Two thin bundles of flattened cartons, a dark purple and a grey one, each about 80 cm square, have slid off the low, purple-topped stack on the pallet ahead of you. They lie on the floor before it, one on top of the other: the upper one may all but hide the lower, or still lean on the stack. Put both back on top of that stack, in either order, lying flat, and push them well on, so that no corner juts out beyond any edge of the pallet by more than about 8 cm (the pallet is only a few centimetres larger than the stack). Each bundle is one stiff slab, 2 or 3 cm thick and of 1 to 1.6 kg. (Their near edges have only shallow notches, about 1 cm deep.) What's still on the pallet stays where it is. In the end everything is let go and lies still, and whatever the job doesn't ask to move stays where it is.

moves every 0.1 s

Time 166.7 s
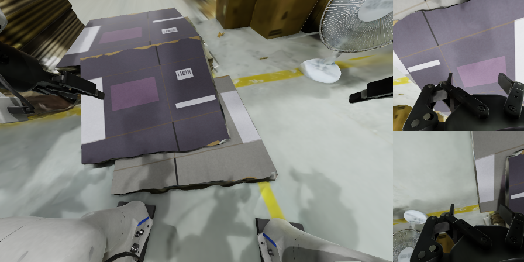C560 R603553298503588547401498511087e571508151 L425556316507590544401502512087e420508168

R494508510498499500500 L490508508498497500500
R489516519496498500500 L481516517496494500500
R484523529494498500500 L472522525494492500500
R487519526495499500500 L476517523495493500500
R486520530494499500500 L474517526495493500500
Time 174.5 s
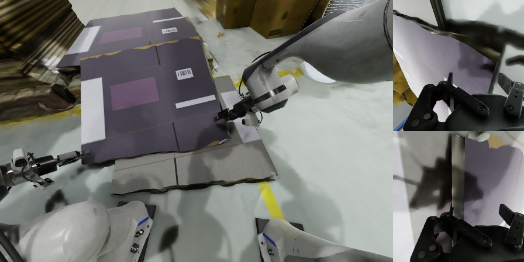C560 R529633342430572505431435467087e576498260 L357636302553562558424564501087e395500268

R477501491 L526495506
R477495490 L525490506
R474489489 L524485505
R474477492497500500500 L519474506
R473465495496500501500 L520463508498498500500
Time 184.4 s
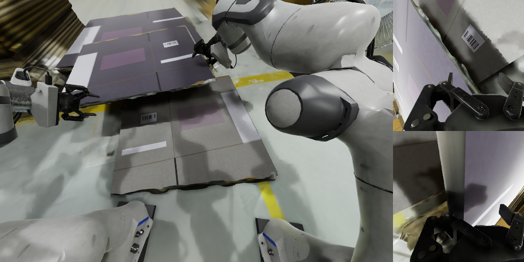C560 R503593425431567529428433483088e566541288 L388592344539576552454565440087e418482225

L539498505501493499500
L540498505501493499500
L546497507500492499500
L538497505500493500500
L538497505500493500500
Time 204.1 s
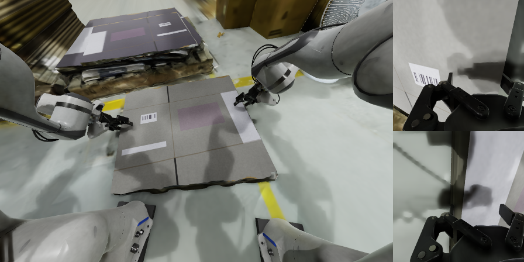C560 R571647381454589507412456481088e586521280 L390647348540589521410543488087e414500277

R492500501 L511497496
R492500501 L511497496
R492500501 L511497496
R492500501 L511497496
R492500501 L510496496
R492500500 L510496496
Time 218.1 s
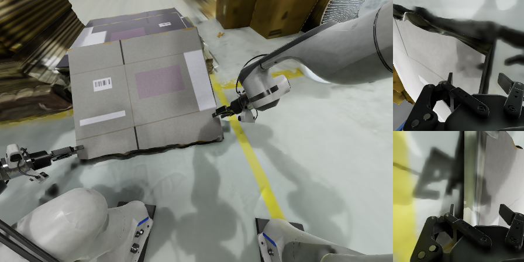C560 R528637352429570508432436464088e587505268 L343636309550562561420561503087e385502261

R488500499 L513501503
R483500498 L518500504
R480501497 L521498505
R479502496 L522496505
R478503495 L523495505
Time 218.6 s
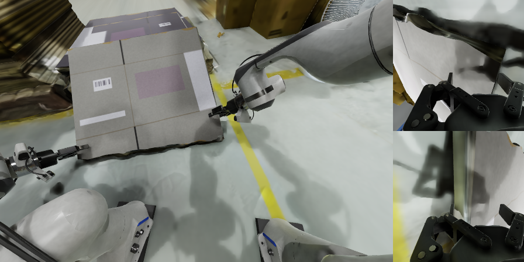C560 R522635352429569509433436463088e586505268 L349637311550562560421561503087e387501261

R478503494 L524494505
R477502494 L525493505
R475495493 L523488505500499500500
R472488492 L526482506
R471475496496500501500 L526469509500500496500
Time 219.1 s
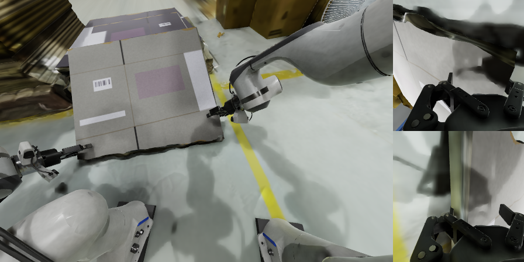C560 R520636352431571511430438463088e584505268 L351638311547565560419558501087e390499260

R470462499495500502500 L526456513499500495500
R470446506493500501500 L525442519497500493500
R471433512492499501500 L526430524495500492500
R472424518491500502500 L527422529494500491500
R474439515493499502500 L529437525496501492500
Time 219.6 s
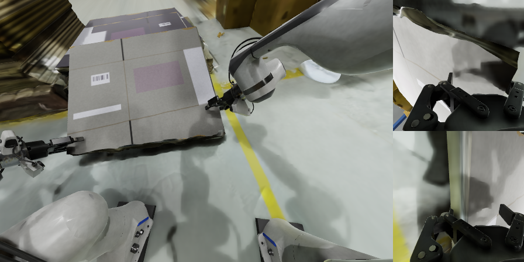C560 R519623357432573509428437471088e582501263 L350623315544569557419558493087e398491252

R474440515493499502500 L529437525495500492500
R474440515491499502500 L528438525494500491500
R473435518489500501500 L528433527492500491500
R472430521489500501500 L526427531491500491500
R471427523489501501500 L525424533491500491500
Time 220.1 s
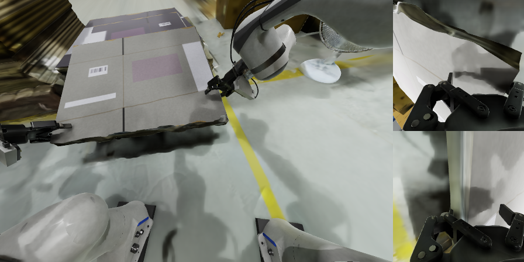C560 R518604365433574505427435479088e580498259 L350604321544573552421559484087e407486243

R470430524490501501500 L524427534492500490500
R470435524491501501500 L525432534492500490500
R469449528493502501500 L523446538493500490500
R467462532495502502500 L520459541495501491500
R464476538498502502500 L516474546497501493500
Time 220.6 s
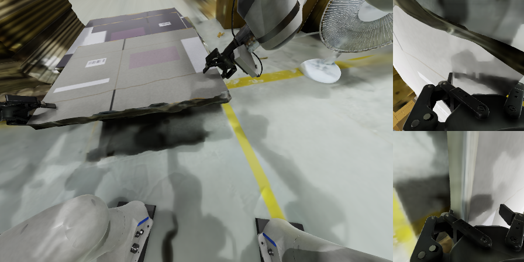C560 R517586376434575505425435485088e579499261 L349586332543575550423560477087e411484239

R462486541500502503500 L514484550498502493500
R461492545501503504500 L512489554499501493500
R459495548502503504500 L510491558500501493500
R458495550503504503500 L509491561501500493500
R458494551504504503500 L508491562501500494500
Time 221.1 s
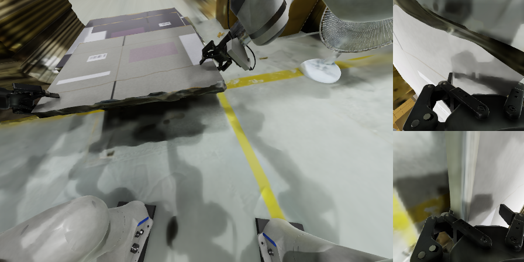C560 R513585392433574512425435486088e578507270 L346585345542575551424560476087e407487248

R458492551504504503500 L508490563501500494500
R458491551504504504500 L508490563501500494500
R458491551504504504500 L508490563502499494500
R458492551505505504500 L508491563502499495500
R459493550505504504500 L507492561502500495500
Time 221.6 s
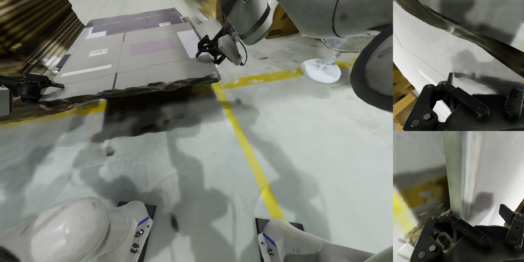C560 R509585410433571522426435486088e574519279 L341585361540573555424560475087e403491257

R461494546505504503500 L507493557502500495500
R464494534503503503500 L510493547501501494500
R471497528503502503500 L508496539501501494500
R476499522502501503500 L506498533502501495500
R480499519502501503500 L505498529502501495500
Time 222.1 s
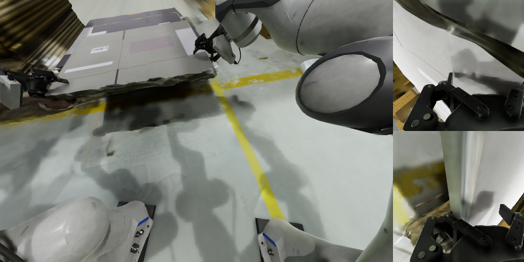C560 R506586420433569527426434485088e571531285 L338586371539573557424560475087e400496264

R484500515 L504498524502501495500
R487499511 L502497520502502496500
R490499508501500501500 L500496517502502496500
R492499507 L499495515503502497500
R494499506 L497495514503502497500
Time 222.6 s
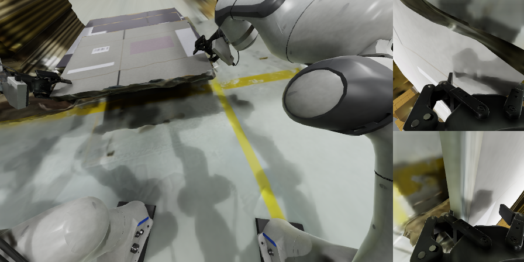C560 R505589424432567529427433485088e570537287 L337589374540572557425561474087e399498267

R496499506501499501500 L496495513503502497500
R497500505 L496496511503503498500
R496501503 L498497509502503498500
R496502502 L499498508502503498500
R496503500 L500499507501503497500
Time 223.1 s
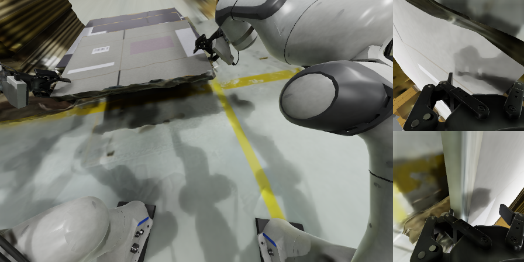C560 R505588426432566531428433484088e570539288 L336589376539571559425562475087e398499268

R496503500 L501499506501503497500
R496503499 L501499506501503497500
R496503499 L501500506501502498500
R496503498 L501500505
R496503498 L502500503
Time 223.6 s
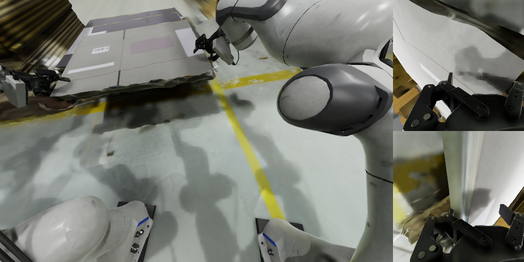C560 R505588426431566530428432484088e570540288 L336588377542569559426564478087e397500269

R496503498 L502500501
R497502499 L502500500
R498501499 L502500499
R498500499 L502500499
L502500499
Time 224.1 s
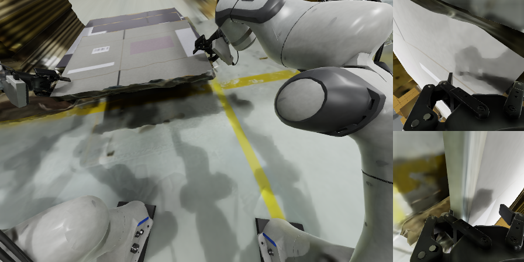C560 R505589426431566529428433483088e569542289 L336588377542569559426564478087e396501269

L502500499
L502500499
L502500499
L502500499
L502500499
L502500499
L502500499
L502500499
L491499489499501500500
L480498479498501499500
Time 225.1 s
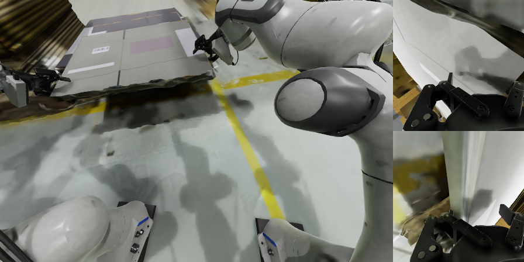C560 R505589426431567529428433484088e569542289 L336588377543569559427564478087e396501269

L477498476
L472499465495499499500
L470501457492497499500
L475502463492498499500
L484501459489494497500
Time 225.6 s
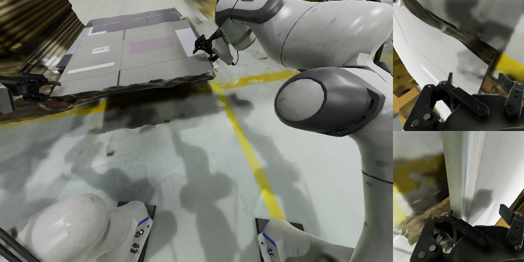C560 R505589426431567529428433484088e569542289 L330587367546568557429567476087e394500267

L492500454485491495500
L497500456485490495500
L503499450484489494500
L508499446484487493500
L508499451485488494500
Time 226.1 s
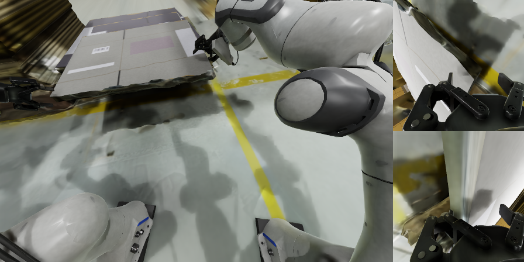C560 R505589426431567529428433484088e569542289 L330587355547573551438568460087e396497262

L519499458487488495500
L530500465488488496500
L526501473490490498500
L530502482492491500500
L532502488494491502500
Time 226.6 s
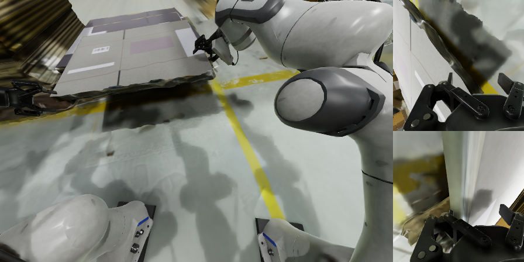C560 R505589426431567529428433484088e569542289 L340587348548573548446568450087e401491255

L537503492495491502500
L541502495496491503500
L542501496497492503500
L541500497497492503500
L528500495498492502500
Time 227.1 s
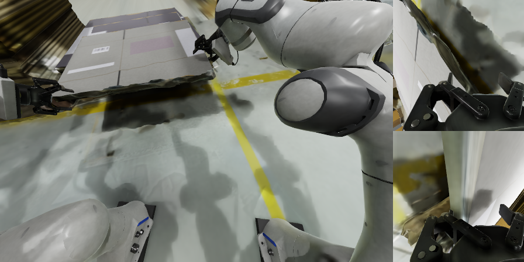C560 R505589426431567529428433484088e569542289 L358587349546575548449567446087e410486248

L527500496498492502500
L528500498499491502500
L533499501499490502500
L525498500500491502500
L527498501500491502500
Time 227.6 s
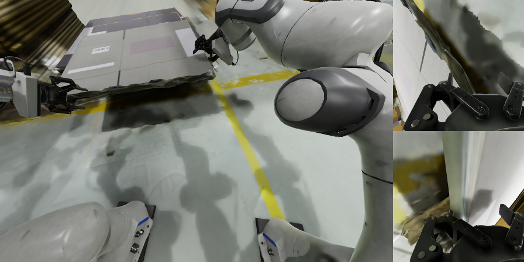C560 R505589426431567529428433484088e569542289 L373588351544575549451566443087e416484241

L528498501500491502500
L533498503500491502500
L525498501500492502500
L526497502500492502500
L527497502500491501500
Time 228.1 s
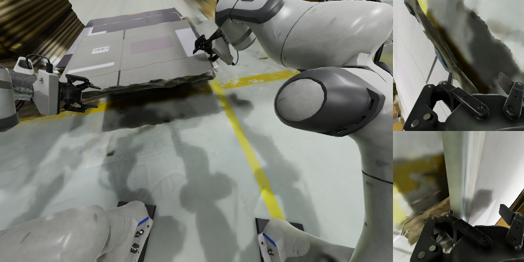C560 R505589426431567529428433484088e569542289 L388588353542575551453566441087e420482234

L532497504500491501500
L524497503500492501500
L525497503500491502500
L526497504500491502500
L532497506500491501500
